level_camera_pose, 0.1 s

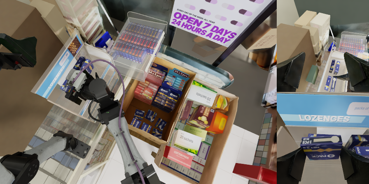R -274 622 228, -91 10 41, 41 -1 91, 71. L -322 353 260, 10 8 99, 100 0 -10, 87. Camera 1228, 0 95 30, 100 0 0
R431656307409510541541499591071 L420588315510508599600500490087

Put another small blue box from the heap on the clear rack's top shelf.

R432659307409513540541501591067 L420588315510508599599500490087
